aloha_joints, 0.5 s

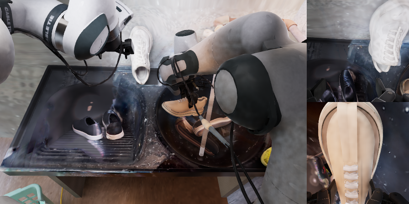R joints 13 26 -2 -112 -9 129 -100, 568 -174 -38, -14 -16 -98, 89 41 -19, 59. L joints -35 -13 21 -131 19 141 -29, 569 137 231, 43 3 -90, 4 -100 -1, 89. Camera -2 7 707, 61 -2 -79, -1 -100 2
[-0.610, -0.232, 0.363, -2.284, 0.337, 2.460, -0.503, 0.99, 0.220, 0.458, -0.038, -1.954, -0.152, 2.243, -1.739, 0.66]

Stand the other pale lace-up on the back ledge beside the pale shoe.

[-0.610, -0.232, 0.363, -2.284, 0.337, 2.460, -0.503, 1.00, 0.215, 0.416, -0.033, -1.956, -0.147, 2.207, -1.751, 0.20]
